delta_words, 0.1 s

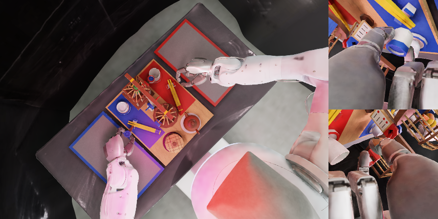R 74 880 200, -59 68 -43, 58 -1 -81, 10, tips -42 -84 195, -41 -101 194, -25 -78 96, -5 -80 91, 13 -87 81. L -169 899 -39, 23 91 35, -84 1 54, 28, tips -46 77 195, -46 114 196, -27 76 99, -5 79 94, 13 84 84. Camera 1010, 0 100 9, 100 0 0

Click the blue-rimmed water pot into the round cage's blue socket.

R left 2 down 8 near 44 tipnear 9 cw 3 tipleft 9 close 10t503495497i502507496 L right 44 up 16 near 11 cw 6 close 28t500500500m500500500
